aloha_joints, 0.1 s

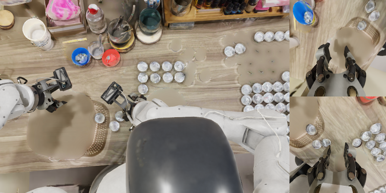R joints -37 -74 2 -99 -44 35 62, 311 92 62, 29 32 -90, 77 -64 1, 43. L joints 26 -10 0 -103 38 -32 -22, 338 324 102, 19 -41 -89, -91 -42 0, 42. Camera 139 39 1342, 16 0 -99, -1 -100 0
[0.458, -0.172, 0.008, -1.792, 0.671, -0.561, -0.383, 0.35, -0.641, -1.296, 0.033, -1.722, -0.775, 0.604, 1.089, 0.35]

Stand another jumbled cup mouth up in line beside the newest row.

[0.458, -0.172, 0.008, -1.792, 0.671, -0.561, -0.383, 0.35, -0.631, -1.365, 0.005, -1.700, -0.776, 0.560, 1.097, 0.36]
